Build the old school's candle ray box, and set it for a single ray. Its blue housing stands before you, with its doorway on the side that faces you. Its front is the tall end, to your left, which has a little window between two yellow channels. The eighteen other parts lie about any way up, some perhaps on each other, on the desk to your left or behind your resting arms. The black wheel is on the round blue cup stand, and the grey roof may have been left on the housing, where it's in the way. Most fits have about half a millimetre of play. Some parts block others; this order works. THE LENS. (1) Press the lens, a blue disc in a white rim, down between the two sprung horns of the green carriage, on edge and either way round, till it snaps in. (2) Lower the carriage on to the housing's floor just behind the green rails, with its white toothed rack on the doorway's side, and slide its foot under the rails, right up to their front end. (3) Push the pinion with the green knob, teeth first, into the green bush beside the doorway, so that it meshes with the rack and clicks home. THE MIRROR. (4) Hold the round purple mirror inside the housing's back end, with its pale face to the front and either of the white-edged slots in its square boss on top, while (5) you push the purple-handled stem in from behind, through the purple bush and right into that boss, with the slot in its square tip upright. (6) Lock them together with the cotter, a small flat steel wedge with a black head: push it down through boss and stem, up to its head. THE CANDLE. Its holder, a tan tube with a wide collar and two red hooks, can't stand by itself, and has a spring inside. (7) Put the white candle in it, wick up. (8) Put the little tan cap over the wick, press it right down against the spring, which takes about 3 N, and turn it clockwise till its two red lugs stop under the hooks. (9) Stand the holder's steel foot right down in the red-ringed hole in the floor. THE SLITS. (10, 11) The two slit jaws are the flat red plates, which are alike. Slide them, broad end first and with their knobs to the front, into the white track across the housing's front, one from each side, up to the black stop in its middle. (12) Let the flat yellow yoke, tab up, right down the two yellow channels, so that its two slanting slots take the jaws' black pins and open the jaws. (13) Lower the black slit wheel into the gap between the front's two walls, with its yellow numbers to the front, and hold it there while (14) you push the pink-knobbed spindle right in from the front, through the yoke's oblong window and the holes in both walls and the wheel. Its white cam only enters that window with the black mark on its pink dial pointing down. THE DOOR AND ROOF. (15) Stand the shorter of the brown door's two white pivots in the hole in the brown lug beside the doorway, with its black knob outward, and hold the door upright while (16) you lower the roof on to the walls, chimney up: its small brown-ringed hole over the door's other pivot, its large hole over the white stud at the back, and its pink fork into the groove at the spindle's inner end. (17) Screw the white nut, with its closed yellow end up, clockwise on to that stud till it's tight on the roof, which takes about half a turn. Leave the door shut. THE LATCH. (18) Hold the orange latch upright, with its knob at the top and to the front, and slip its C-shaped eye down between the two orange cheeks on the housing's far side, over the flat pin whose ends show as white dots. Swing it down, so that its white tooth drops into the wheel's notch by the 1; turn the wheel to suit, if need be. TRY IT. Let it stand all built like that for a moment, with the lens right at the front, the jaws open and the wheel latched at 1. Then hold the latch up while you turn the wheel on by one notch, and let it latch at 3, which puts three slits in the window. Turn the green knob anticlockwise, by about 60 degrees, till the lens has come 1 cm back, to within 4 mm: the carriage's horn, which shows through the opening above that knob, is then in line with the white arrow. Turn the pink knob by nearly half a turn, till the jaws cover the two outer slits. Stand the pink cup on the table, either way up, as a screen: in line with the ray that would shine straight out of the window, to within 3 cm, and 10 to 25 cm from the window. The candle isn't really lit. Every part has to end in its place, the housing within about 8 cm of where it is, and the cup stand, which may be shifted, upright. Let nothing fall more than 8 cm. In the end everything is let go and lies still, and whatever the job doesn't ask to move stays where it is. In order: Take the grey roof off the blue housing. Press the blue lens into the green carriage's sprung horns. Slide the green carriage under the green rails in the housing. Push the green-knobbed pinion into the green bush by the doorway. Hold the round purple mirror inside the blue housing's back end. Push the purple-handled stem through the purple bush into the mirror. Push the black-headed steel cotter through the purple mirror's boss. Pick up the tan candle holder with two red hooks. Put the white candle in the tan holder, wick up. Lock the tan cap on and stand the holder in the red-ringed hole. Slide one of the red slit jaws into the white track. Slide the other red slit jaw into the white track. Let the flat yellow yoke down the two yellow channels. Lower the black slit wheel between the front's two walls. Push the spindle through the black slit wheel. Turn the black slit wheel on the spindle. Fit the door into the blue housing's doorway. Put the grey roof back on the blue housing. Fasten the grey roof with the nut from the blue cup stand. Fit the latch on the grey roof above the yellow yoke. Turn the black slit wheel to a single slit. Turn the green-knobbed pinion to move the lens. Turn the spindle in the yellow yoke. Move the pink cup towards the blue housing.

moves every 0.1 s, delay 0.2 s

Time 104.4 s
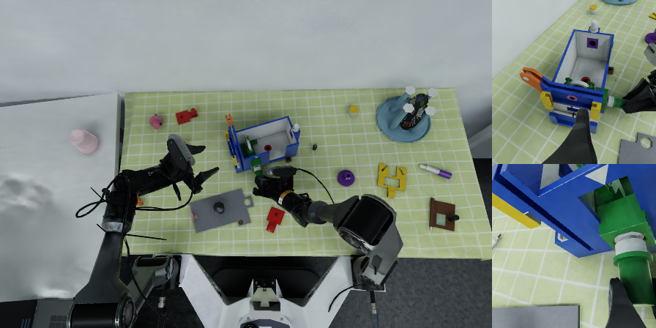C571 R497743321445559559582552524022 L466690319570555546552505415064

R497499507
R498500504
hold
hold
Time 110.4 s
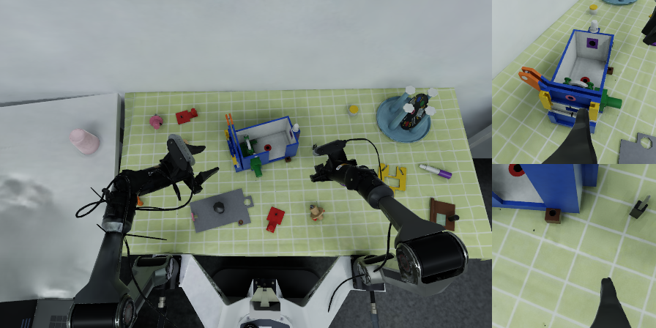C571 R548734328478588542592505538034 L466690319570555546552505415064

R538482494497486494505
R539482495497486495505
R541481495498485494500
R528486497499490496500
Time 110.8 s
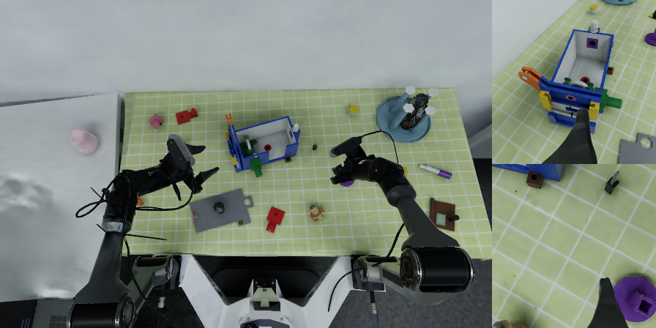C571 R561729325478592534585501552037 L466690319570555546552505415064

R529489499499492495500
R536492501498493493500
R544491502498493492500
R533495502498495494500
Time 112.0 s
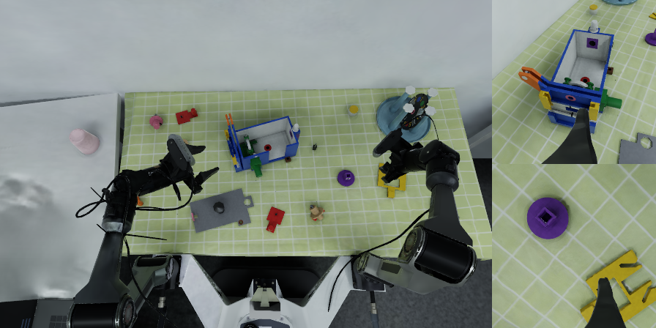C571 R594723325490597524571490570038 L466690319570555546552505415064

R535504502496496493500
R539505502496496493500
R547506502495495491500
R535505501496496493500
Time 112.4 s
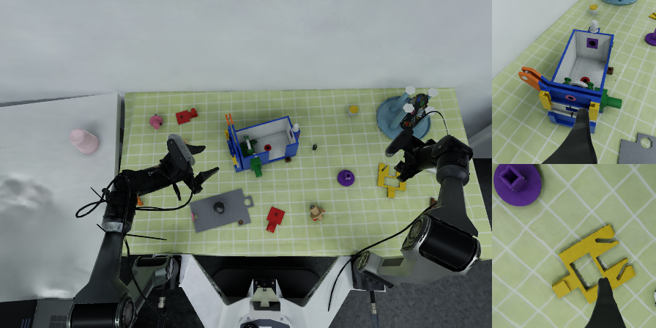C571 R606724325497598521566486573038 L466690319570555546552505415064

R535505500496495493500
R540506501495495493500
R547508501495494492500
R536506500496496494500
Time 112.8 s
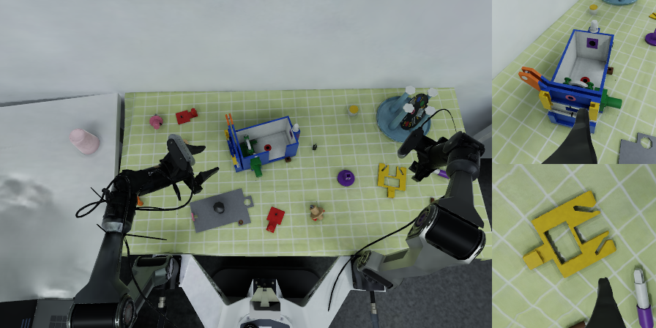C571 R617726326504598517561484578038 L466690319570555546552505415064

R536507499495495494500
R540509499495494493500
R544510499495493492500
R535508497495495494500
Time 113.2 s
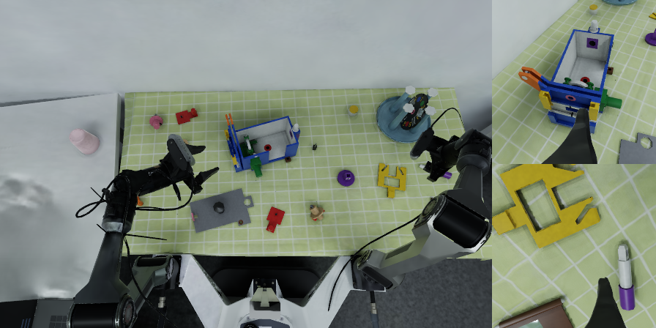C571 R628728326510599513554484582038 L466690319570555546552505415064

R531507498496496495500
R528507499497496495500
R526507499497496495500
R524506499497497496500
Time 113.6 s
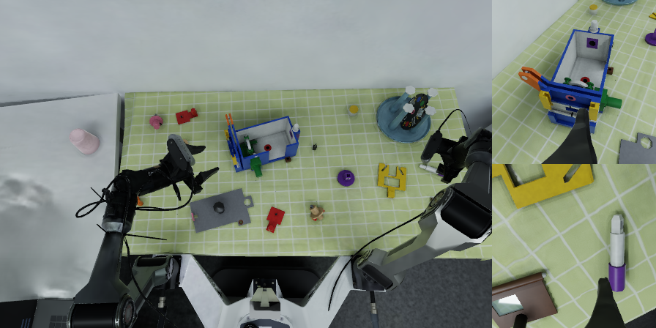C571 R638731325514599509548486587038 L466690319570555546552505415064

R522504500498498496500
R519503499498499496500
R517504499498499497500
R517504499499499497500
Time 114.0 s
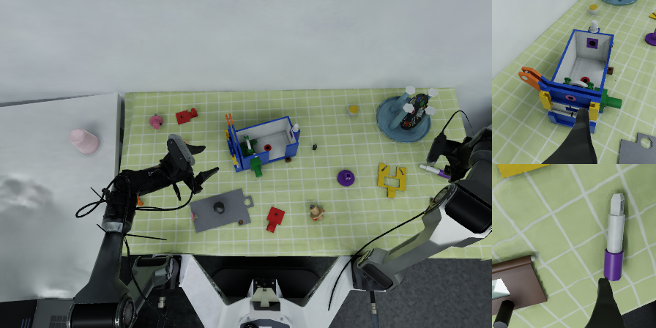C571 R643733325517598506544487589038 L466690319570555546552505415064

R517503500499499497500
R517503500499499497500
R514502500
R511501500
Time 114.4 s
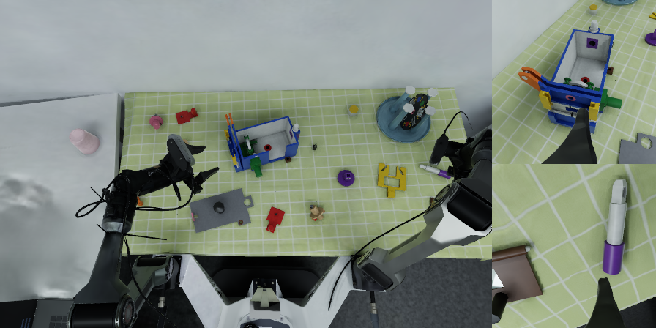C571 R646734324519598505542488590038 L466690319570555546552505415064

R509501500
R508500500
R508500500
R508500500
R506501499
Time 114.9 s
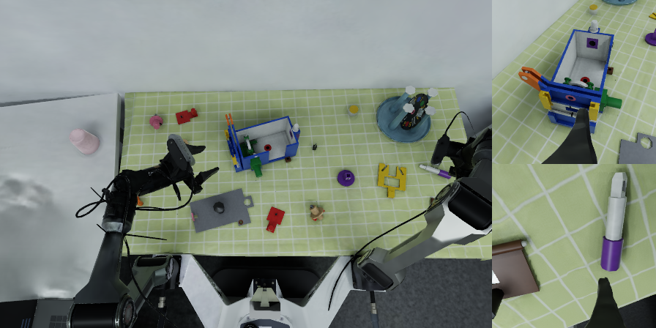C571 R648734324519598504541488590038 L466690319570555546552505415064

R504501500
hold
hold
hold
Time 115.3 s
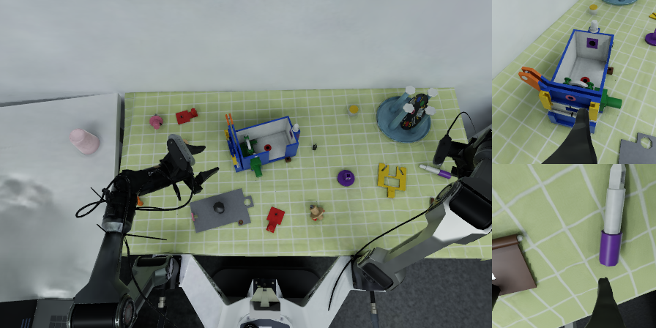C571 R649734324520598504541487590038 L466690319570555546552505415064

hold
R498507499499500503500
R497514499497500507500
R496519499496500509500
R494521499496500511500
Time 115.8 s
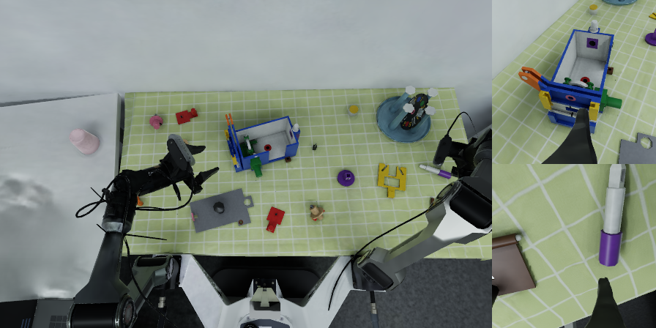C571 R650735324520598504541488590039 L466690319570555546552505415064

R493520498496500510500
R493518498497500508500
R494514499497500507500
R495509499498500505500
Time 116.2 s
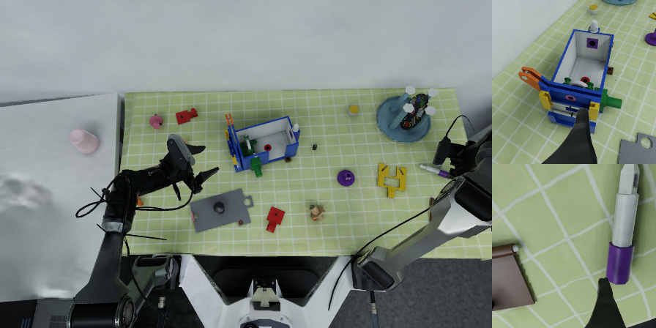C571 R650742324511599500541495591038 L466690319570555546552505415064

R495507499499500503500
R496507499
R496508499
R496508499
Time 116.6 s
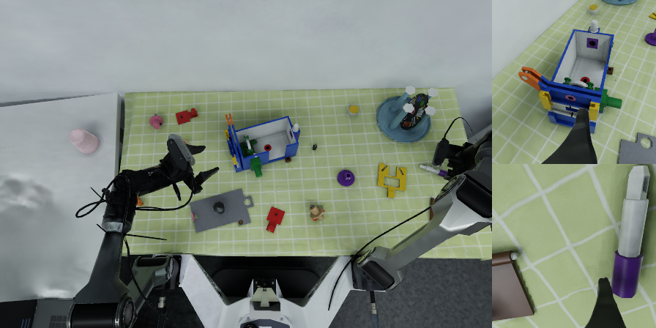C571 R650745324508600499541498591038 L466690319570555546552505415064

R496509498
R495510498
R495508498
R495506497
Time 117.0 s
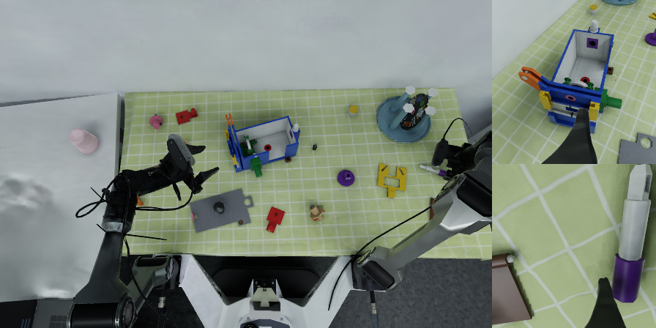C571 R650747325508600499541498591039 L466690319570555546552505415064

R495505497
R494504497
R494504497
R494504497
R495503498
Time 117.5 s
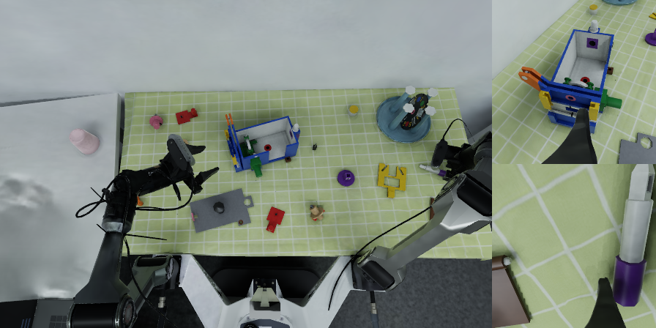C571 R650748324508600499541498591039 L466690319570555546552505415064

R497501499
hold
hold
hold
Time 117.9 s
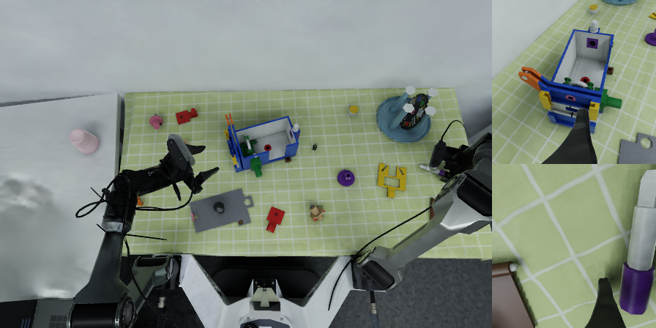C571 R649749324507600498542499591039 L466690319570555546552505415064

R500500500500500500495
R500500501500500500495
R500500501500500500493
R500500500500500500493
R500500501500500500493
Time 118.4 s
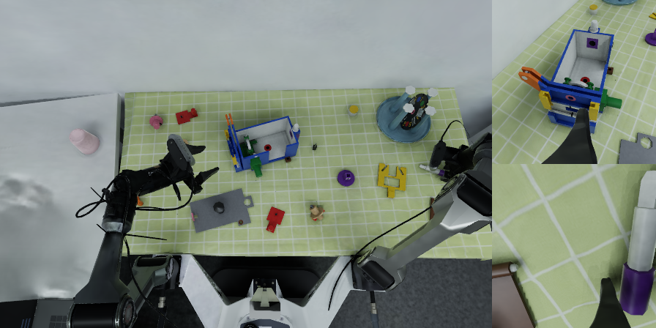C571 R649749324506600498542499591033 L466690319570555546552505415064

R500500501500500500493
R500500501500500500493
R501500501500500500493
R501500501500500500493
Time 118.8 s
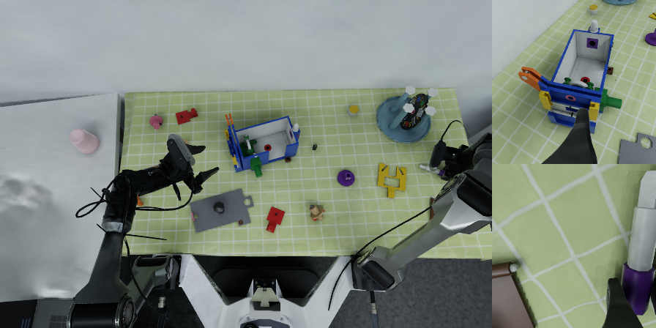C571 R649749324506600498542499591023 L466690319570555546552505415064

R501500501500500500493
R501500501500500500495
R501499501500500500495
R500500500500500500507
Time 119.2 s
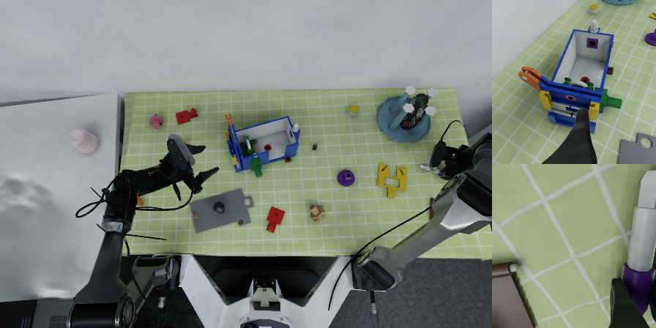C571 R649749324506600498542499591019 L466690319570555546552505415064

hold
hold
hold
R499490499
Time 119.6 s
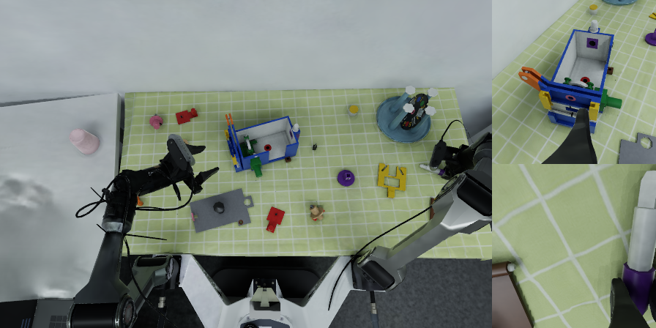C571 R649749324507600498542499591019 L466690319570555546552505415064

R499481499
R495470501
R492460503
R479466507500502500500
R466475511499503501500
R462485512499504502500
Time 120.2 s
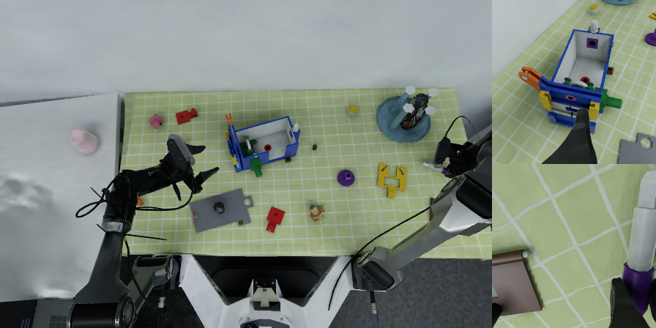C571 R648741324506600497542500591019 L466690319570555546552505415064

R459493511498504502500
R457498509498505502500
R458500508498506502500
R457500510499506501500
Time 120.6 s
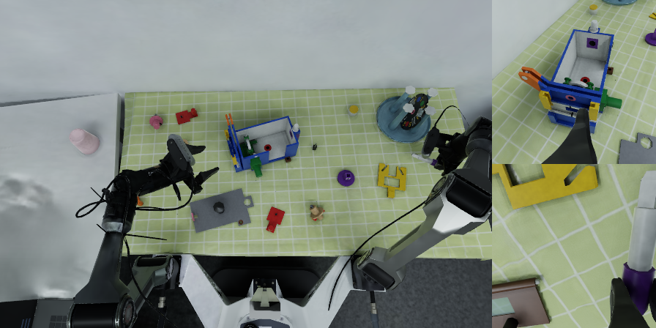C571 R636737329505600496544501590019 L466690319570555546552505415064

R457499512500506501500
R458498513500506501500
R459497515501506501500
R458496515501507500500
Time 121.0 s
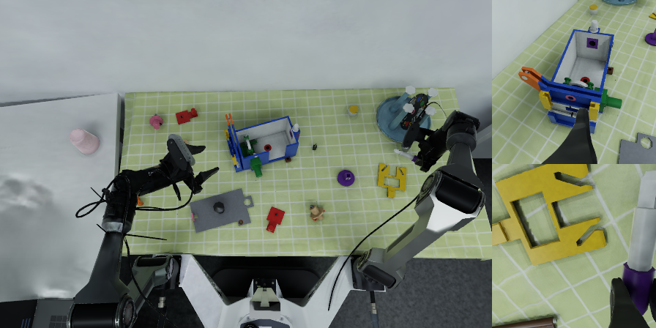C571 R623738333503600494549504587019 L466690319570555546552505415064

R459496514501507500500
R459494514501507500500
R459493515502507500500
R461491515502507500500
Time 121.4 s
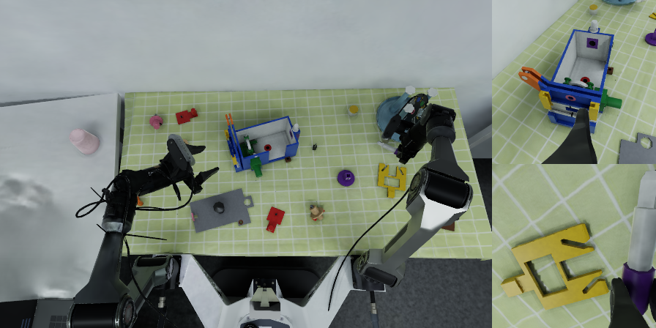C571 R610738339502600494554504584019 L466690319570555546552505415064

R461493517503507499500
R463494517503507498500
R467497516503506498500
R478505512502504498500
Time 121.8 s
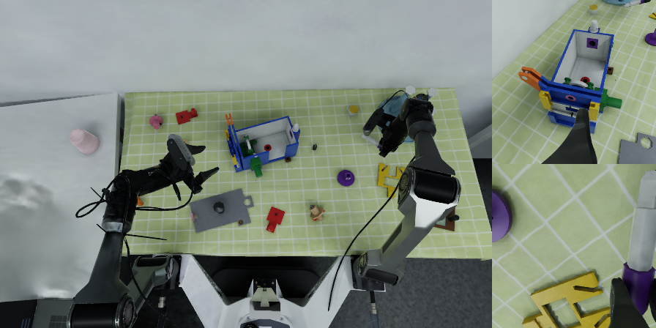C571 R597737344502600496560502580019 L466690319570555546552505415064

R487512508501503499500
R494514505
R497513504
R498509502
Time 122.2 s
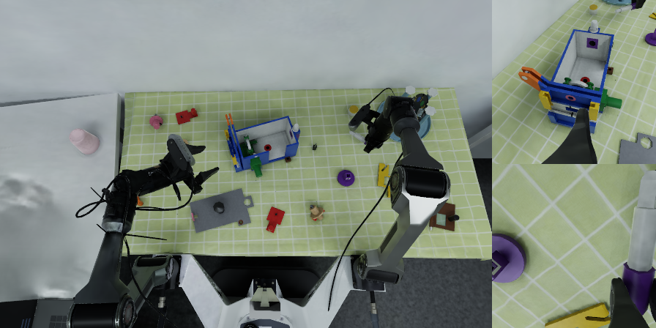C571 R589739348502600496563502577019 L466690319570555546552505415064

R498508500
R498508500
R499510499
R499511499
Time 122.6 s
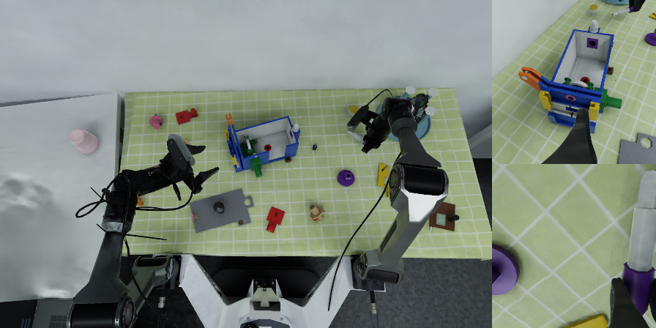C571 R589742349502600497564501577019 L466690319570555546552505415064

R499511499
R499507500
R499504500
R499502499
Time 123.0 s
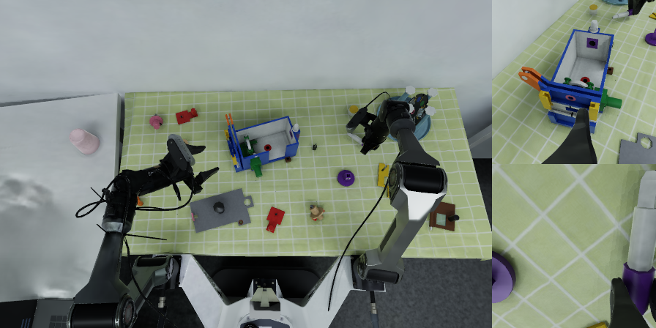C571 R589745348502600497564501577019 L466690319570555546552505415064

hold
hold
hold
hold
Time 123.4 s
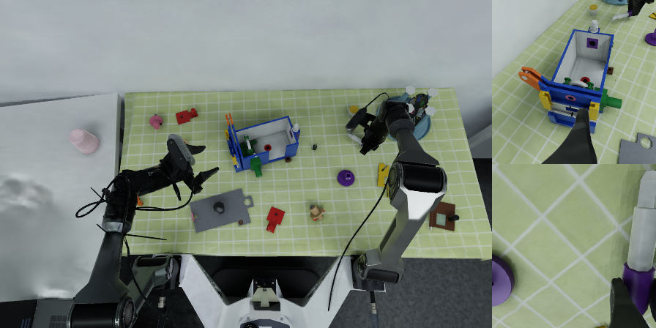C571 R588745348503600497564501577019 L466690319570555546552505415064

hold
hold
hold
R500501501
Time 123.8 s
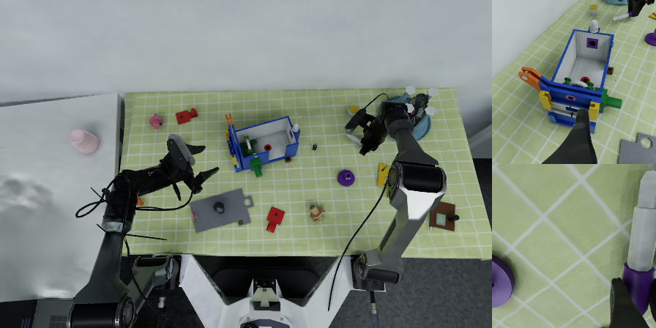C571 R588746348503600496564501577019 L466690319570555546552505415064

R499503500
R499504500
R499505500
R499506500
R499507500
R499506500
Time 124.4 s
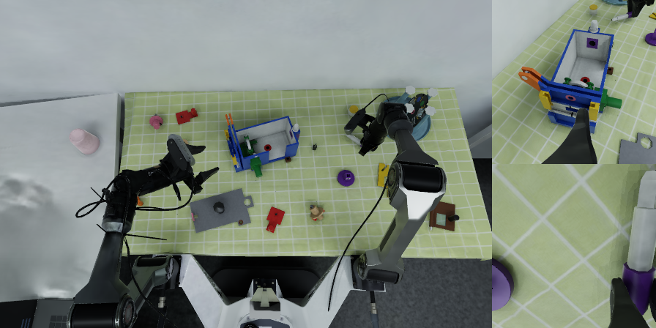C571 R588747348503600497564500577019 L466690319570555546552505415064

R499505499
R499503499
R500503499
R500503500
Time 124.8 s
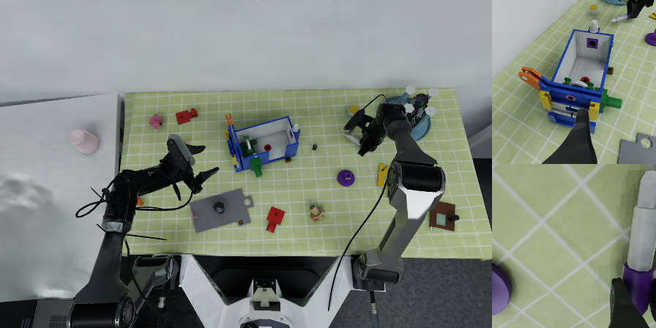C571 R588748349503600497564500577019 L466690319570555546552505415064

R500503500
R500502500
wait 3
R500500500500500500514
R500500500500500500512
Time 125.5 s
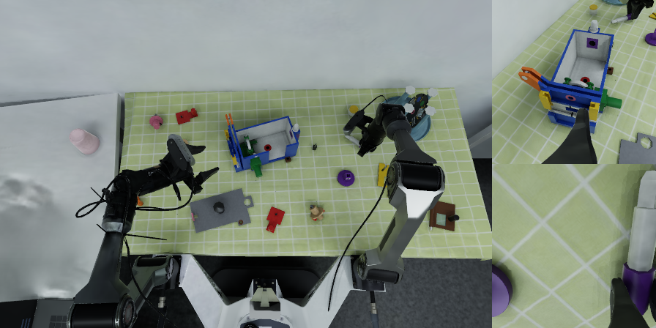C571 R588748348503600497564501577019 L466690319570555546552505415064

R500500500500500500506
hold
hold
hold
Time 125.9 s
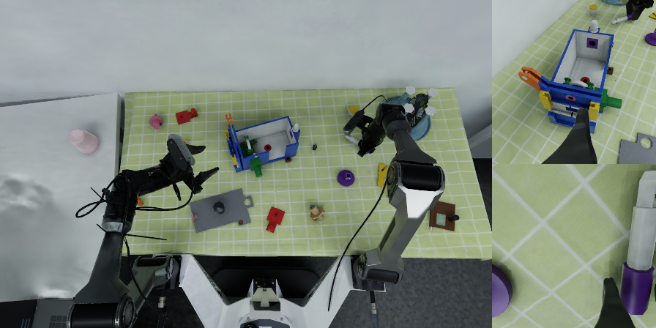C571 R588748348503600497564501577031 L466690319570555546552505415064

R500494500
R500488500
R499476501
R499465501
R499471501
R499482500
R500491499
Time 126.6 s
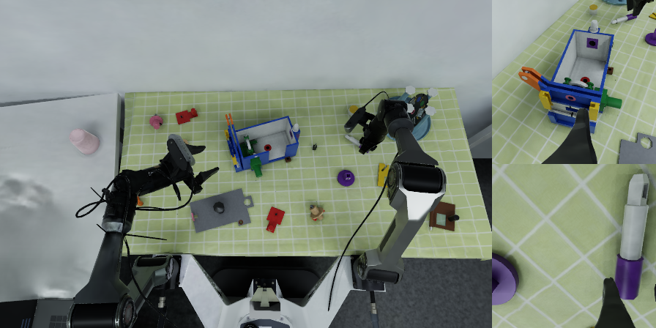C571 R588743349503600497564501577031 L466690319570555546552505415064

R500494500
R500494500
R500494500
R500495500
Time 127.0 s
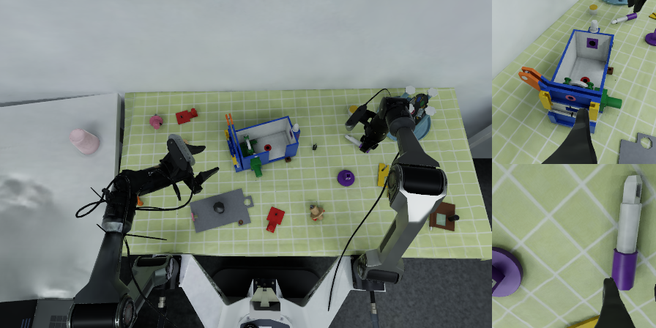C571 R587741349503600496564501577031 L466690319570555546552505415064

R500496501
R500498501
hold
hold
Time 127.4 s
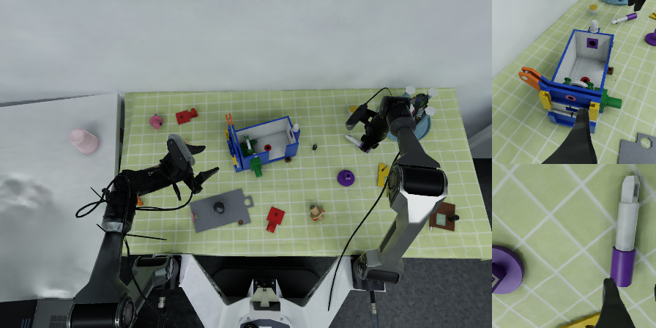C571 R587740349503600497564500577031 L466690319570555546552505415064

hold
R495498493500495500500
R491497487500490500500
R486496478500483501500
R483497474500479501500
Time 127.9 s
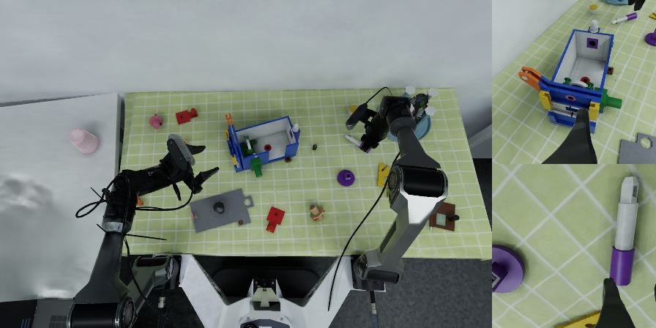C571 R587738348503600497563500578031 L466690319570555546552505415064

R482498472501477501505
R482498472501477501505
R481498471501477501506
R481497471501477501500
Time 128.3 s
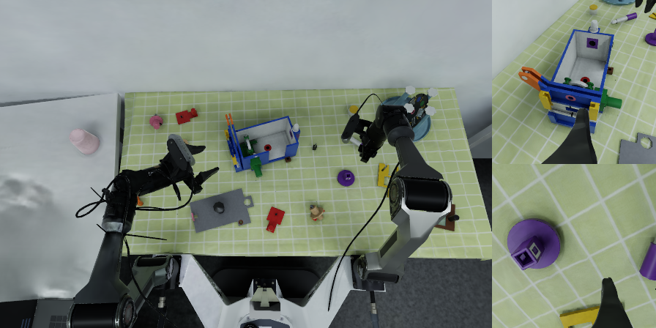C571 R582736339504600498544500590034 L466690319570555546552505415064

R486499481501485501500
R487500483501486501500
R488501484501487502500
R487501482501486502500
